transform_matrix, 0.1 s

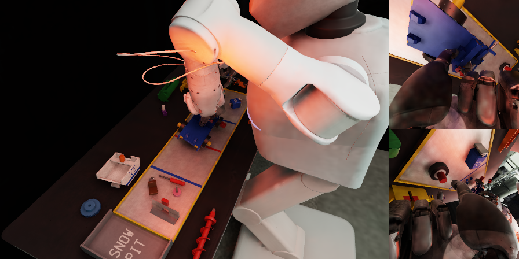R 366 -357 66, -1 50 -87, -100 -2 0, 33, tips -54 -72 198, -51 -114 198, -28 -77 96, -8 -81 90, 9 -89 81. L 341 -45 99, 56 -13 -82, -25 -97 -2, 25, tips -52 76 194, -50 110 195, -29 79 95, -10 81 92, 9 87 82. Camera 94 682 765, 27 -68 -68, -93 -36 0
right matrix: 0.013 -1.000 -0.011 0.366 -0.866 -0.017 0.500 -0.357 -0.500 0.003 -0.866 0.066; gripper: 0.033; thumb: -0.054 -0.072 0.198; index: -0.051 -0.114 0.198; middle: -0.028 -0.077 0.096; ring: -0.008 -0.081 0.090; little: 0.009 -0.089 0.081
left matrix: 0.792 -0.252 0.556 0.341 -0.217 -0.967 -0.130 -0.045 0.571 -0.017 -0.821 0.099; gripper: 0.025; thumb: -0.052 0.076 0.194; index: -0.050 0.110 0.195; middle: -0.029 0.079 0.095; ring: -0.010 0.081 0.092; little: 0.009 0.087 0.082

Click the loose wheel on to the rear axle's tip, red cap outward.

right matrix: 0.034 -0.999 -0.023 0.366 -0.865 -0.042 0.500 -0.355 -0.500 0.003 -0.866 0.054; gripper: 0.035; index: -0.051 -0.113 0.198
left matrix: 0.791 -0.253 0.557 0.341 -0.218 -0.967 -0.130 -0.045 0.572 -0.018 -0.820 0.099; gripper: 0.000; thumb: -0.052 0.076 0.195; little: 0.009 0.088 0.082
